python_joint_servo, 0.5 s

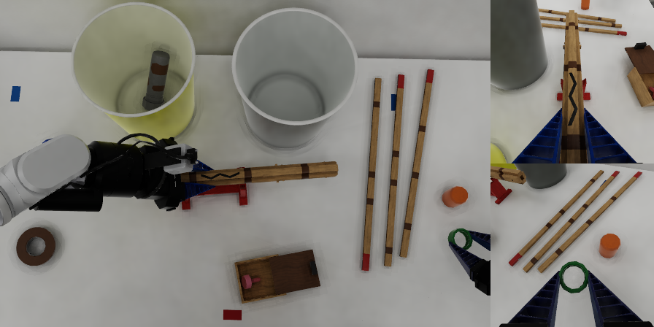R joints 3 -89 47 -86 -12 -35 -34, 283 -409 76, 58 52 -63, 55 -82 -17, 39. L joints -57 56 -77 -81 -38 -34 4, 387 50 92, 7 -81 -58, -100 -9 0, 28. Camera 183 -17 1034, 24 0 -97, 1 -100 0
right.servo_j([0.044, -1.556, 0.816, -1.509, -0.201, -0.615, -0.595])
right.gripper.move(0.039)
left.servo_j([-0.987, 0.983, -1.340, -1.415, -0.658, -0.588, 0.063])
left.gripper.move(0.028)

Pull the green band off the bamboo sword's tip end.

right.servo_j([-0.052, -1.390, 0.877, -1.331, -0.046, -0.556, -0.675])
right.gripper.move(0.030)
left.servo_j([-0.987, 0.981, -1.338, -1.414, -0.656, -0.589, 0.065])
left.gripper.move(0.012)
